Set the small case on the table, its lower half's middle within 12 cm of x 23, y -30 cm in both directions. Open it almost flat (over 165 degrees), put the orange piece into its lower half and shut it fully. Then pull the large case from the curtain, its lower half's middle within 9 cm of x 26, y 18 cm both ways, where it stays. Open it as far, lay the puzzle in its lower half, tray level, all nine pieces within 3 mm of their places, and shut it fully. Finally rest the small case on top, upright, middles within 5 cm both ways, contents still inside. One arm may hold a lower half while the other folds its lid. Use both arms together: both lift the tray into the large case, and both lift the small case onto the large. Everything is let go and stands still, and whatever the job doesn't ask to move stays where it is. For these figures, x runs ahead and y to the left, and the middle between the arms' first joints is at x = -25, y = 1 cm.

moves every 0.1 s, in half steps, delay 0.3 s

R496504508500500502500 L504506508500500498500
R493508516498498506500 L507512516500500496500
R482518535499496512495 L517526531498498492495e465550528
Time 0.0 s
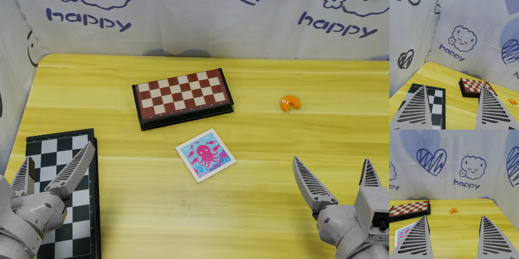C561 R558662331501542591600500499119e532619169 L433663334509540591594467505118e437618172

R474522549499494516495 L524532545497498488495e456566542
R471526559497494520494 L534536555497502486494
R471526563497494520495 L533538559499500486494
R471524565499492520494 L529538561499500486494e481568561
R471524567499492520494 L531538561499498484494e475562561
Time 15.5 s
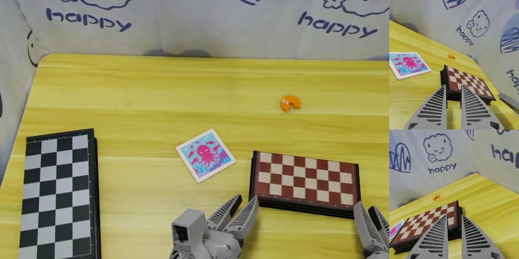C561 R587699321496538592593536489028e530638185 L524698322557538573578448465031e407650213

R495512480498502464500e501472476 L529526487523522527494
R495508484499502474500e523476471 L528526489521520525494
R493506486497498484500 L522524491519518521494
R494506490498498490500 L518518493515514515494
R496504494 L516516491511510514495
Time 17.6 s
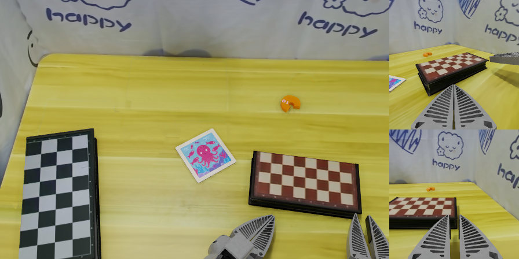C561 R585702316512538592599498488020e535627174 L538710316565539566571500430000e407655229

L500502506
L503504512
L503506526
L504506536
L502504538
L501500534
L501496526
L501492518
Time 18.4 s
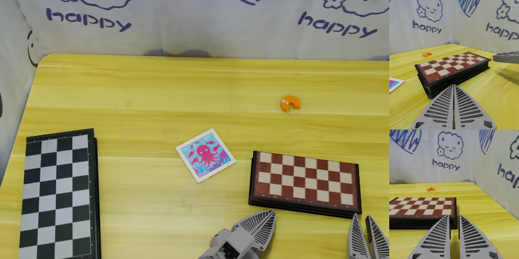C561 R585702316512538592599498488020e535627174 L539711320565539565571500429000e408656232

L501482512
L500470510
R500500502 L501460512
L501456512
R500500508 L501452516
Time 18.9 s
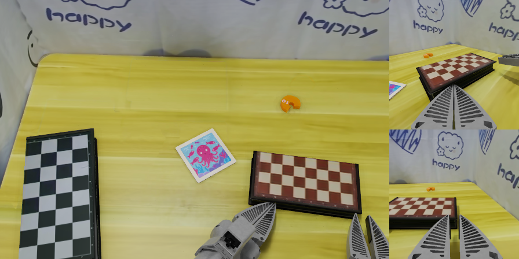C561 R585702316512538592599498488020e535627174 L540710324565540565571501429000e409656234

R503500514 L501452520
R503504526 L501460520
R506504536 L501468518e508502496
R506506542 L501480512e506502494
R506508542 L500488506
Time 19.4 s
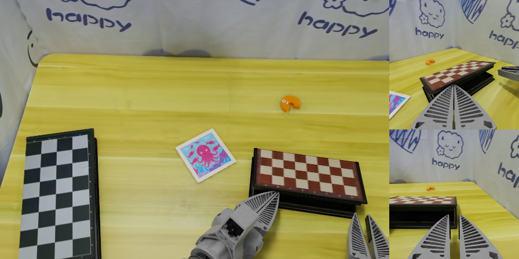C561 R585702317512539591599498488020e535628174 L540700327565540565571501429000e408656234

R506498538506500500500 L500494502
R503488532508500498500 L500494502
R503472530516500497500 L498492494
R503460528522500497500 L497488486
R501460528522500497500 L503496480
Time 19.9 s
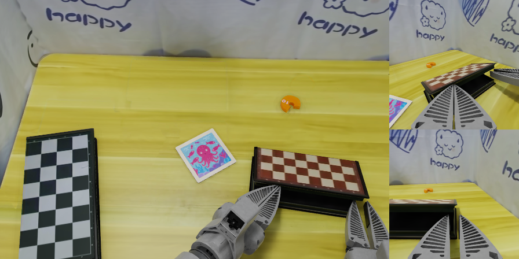C561 R586703325512537592599499487020e537634179 L540698328565540565571500429000e409657234

R501460530520500497500 L511506475496500502500
R501468528518500497500 L524522493492498506500
R501474526516498497500 L537534512490498508500
R501480522512498497500 L537536532492500508500
R501480518510500498500 L532532543494500506500
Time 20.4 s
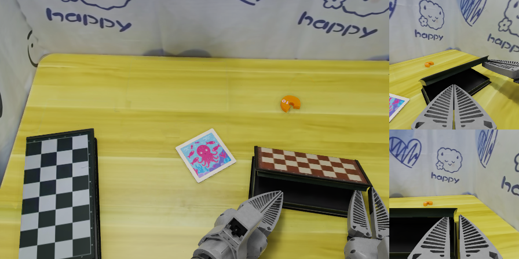C561 R587695330514522597599498486020e536638184 L542698324564542564571500429000e411657233

R503484514508500498500 L522526547
R501488512506500500500 L516522547
R498492510 L506512536
R500492510504500500500 L507506532
R500492510 L507508530
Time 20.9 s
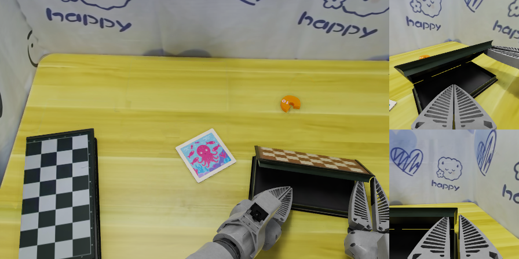C561 R588691334514513598599498487020e536642187 L549707332562549562571500429000e421660240

R498492510504500498500 L505508532
R498494508 L505504522
R498494510504498500495 L503504518
R499492514504498500495 L503506514
R501492514 L503506514
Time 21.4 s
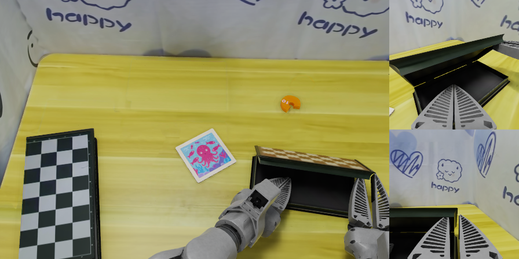C561 R588690335514511598599498486020e536643189 L550710338561549562571500429000e423661245

R502492510504500498500 L502504510
R502494508 L502502508
R500494510 L502504504
R498494508502500500495 L502506504
R500496506502500498495 L500508502
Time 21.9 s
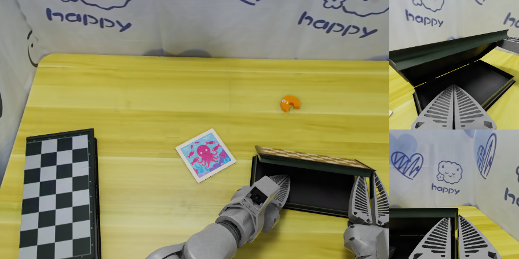C561 R588690337514509599599498487015e536644191 L550712341561549562571500429000e424661247

R498496504 L498508500
R498496504 L498510500
R498496504500498500495 L498508500
R498496504500498500495 L498508498
R496498504 L498508498
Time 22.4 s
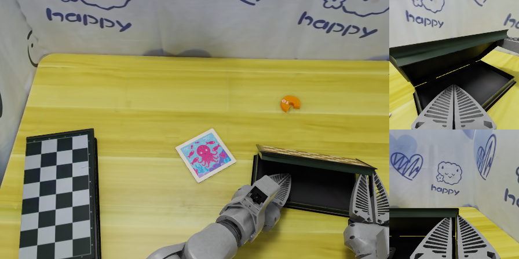C561 R588689337514508599599498486009e536645191 L551712341562547563571500430000e424661247

R496498502 L498508498
R496498502 L498508498
R496498502 L498508498
R496498502 L498508498
R496498502 L498510498
R496498502 L498510498
R496498502 L498508498
R496498502 L498508498
R496498502 L498510498
R496498502 L498510498
R496498502 L498508498
R498496510498500500500 L498508498
R501494518494500500500 L498510498
R505490534486502501500 L498510496
R510488544480502503500 L498508496
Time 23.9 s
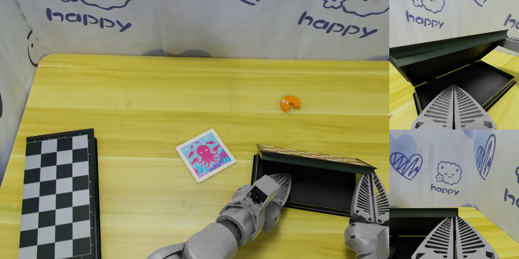C561 R589689338514508599599498486002e537645191 L551712342562547563571500430000e424661247

R510492552474500503500 L498508496
R510500556472500505500 L498508496
R511510558470500505500 L498508496
R513516558468500505500 L498508496
R512526556466500505500 L498508496
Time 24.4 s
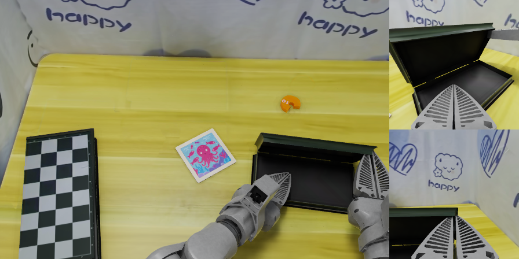C561 R590686348514522596599498486002e540646192 L551712342562547563571500430000e424661247

R512534554466502505500 L498508496
R512544548466502505500 L498508496
R510550544464500506500 L498508496
R510556536462500506500 L498508496
R507558528464500506500 L498508496
